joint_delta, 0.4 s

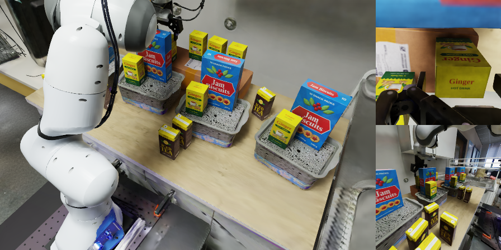R joints -4 25 26 -89 -16 118 21, 679 203 219, 14 1 -99, -7 100 0, 88. Camera -161 -398 790, 59 34 -73, 52 -85 2

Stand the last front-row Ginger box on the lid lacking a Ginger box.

R507513493495492519510460
